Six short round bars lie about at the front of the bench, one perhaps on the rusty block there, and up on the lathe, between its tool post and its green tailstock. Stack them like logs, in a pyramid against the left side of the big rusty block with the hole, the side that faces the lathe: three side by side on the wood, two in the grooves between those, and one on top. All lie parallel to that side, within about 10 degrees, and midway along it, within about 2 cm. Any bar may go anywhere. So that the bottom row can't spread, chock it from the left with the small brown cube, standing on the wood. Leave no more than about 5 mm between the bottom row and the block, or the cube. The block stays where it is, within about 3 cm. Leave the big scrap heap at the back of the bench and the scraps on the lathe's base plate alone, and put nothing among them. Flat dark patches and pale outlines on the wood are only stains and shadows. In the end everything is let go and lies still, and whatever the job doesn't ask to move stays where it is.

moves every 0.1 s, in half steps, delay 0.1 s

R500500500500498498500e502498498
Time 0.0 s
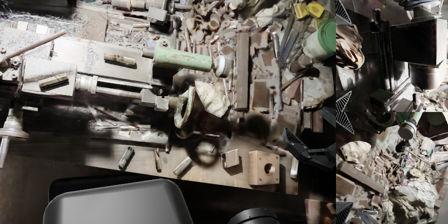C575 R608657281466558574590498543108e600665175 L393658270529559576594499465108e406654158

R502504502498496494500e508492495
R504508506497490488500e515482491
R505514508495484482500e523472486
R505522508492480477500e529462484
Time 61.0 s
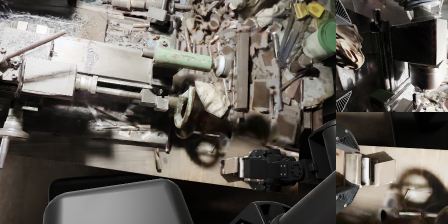C575 R601710247491600500507500600062e590564260 L393658270529559576594499465108e406654158

R494522502
R496514502
R498512502
R498508502502500500514
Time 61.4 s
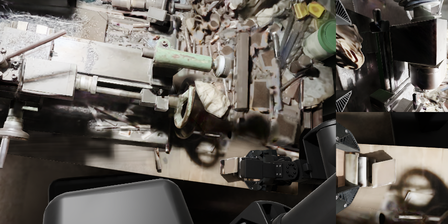C575 R601713247491600500507500600062e593566260 L393658270529559576594499465108e406654158

R498504502502500500510
R498500502500500500508
hold
hold
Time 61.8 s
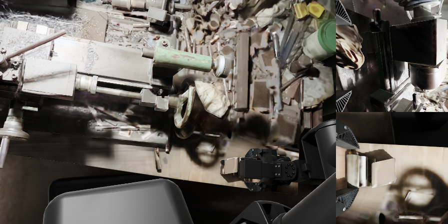C575 R601714248491600501507500600070e593566260 L393658270529559576594499465108e406654158

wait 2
R502478500
R504456500
R522436500500504494510
R536428501499506490510
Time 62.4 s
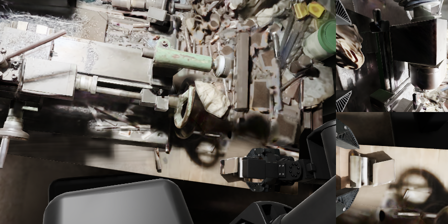C575 R601708247491600500508501600071e589562258 L393658270529559576594499465108e406654158

R554432502499512480508
R566438501496516474500e449448458
R542464499497510482500e475466466
R512486505502502494500
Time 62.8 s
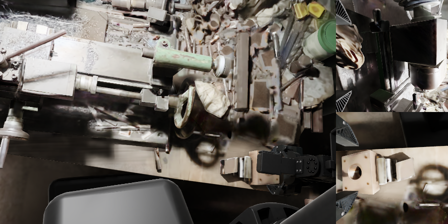C575 R611696247504600498516502599080e580552252 L393658270529559576594499465108e406654158

hold
hold
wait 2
R514504505500502502500e518504495
R549518514502504502500e557514488
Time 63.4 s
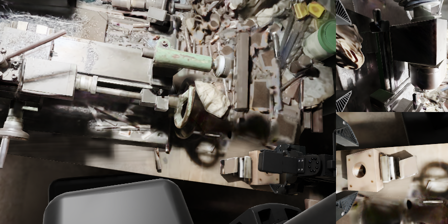C575 R612695248505600498516501599080e584552249 L393658270529559576594499465108e406654158

R594536519504508502500e603532476
R621554513502512500500e628550464
R628564498500514500500e627564458
R609564486500514500500e607564460
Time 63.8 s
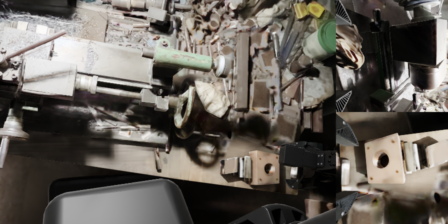C575 R634704250504600498522501597080e600559245 L393658270529559576594499465108e406654158

R573546483500510498500e568548471
R529522490e529522486
R508506497
hold
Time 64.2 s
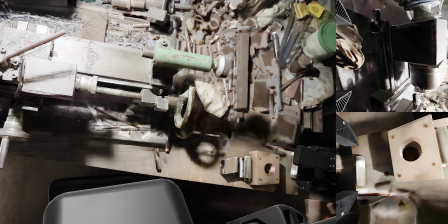C575 R643710248505600498526501596080e611566241 L393658270529559576594499465108e406654158

hold
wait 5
R500512500500496502500
R500524500500492500500
R498530502500492500500
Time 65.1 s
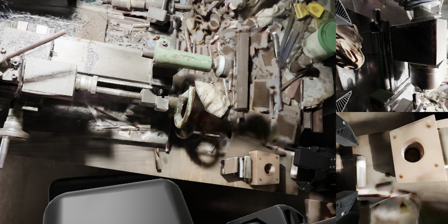C575 R643712247505600498525501597080e612567241 L393658270529559576594499465108e406654158

R496528502500492500500
R500528502
R500528500
R500522500
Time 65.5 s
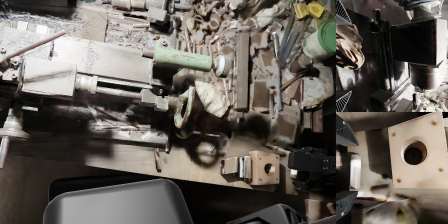C575 R643717247505600498521501598080e615571241 L393658270529559576594499465108e406654158

R500516502
R500512504
R500506502500500500460
R500502502500500500460
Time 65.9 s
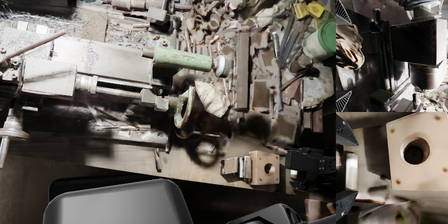C575 R643720247505600498521501598076e617573241 L393658270529559576594499465108e406654158

R500500502500500500460
R500500502500500500460
R500500502500500500460
R500500502500500500460
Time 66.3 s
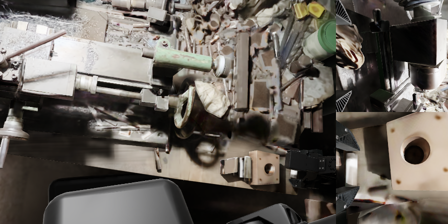C575 R643720247505600498521501598065e616573241 L393658270529559576594499465108e406654158

R498478502
R498456502
R490436495502496502490
R479428486502494506490
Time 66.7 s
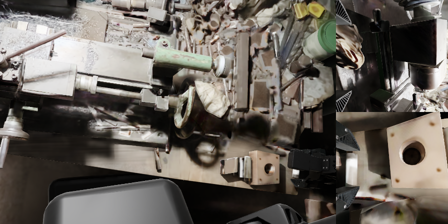C575 R642715247504600498520501598065e614569241 L393658270529559576594499465108e406654158

R464430475503486514490
R455436467505480520490
R474462478503488512490
R498486494
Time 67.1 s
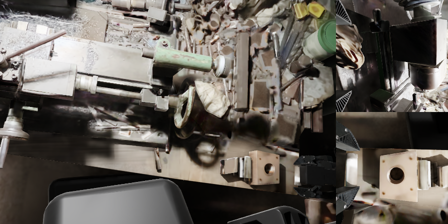C575 R634703242493600500509501600065e608561237 L393658270529559576594499465108e406654158

R502496502
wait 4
R481494509502500502490e489494509
R428484529505498508490e458482535
R365476540505496514490e421474564
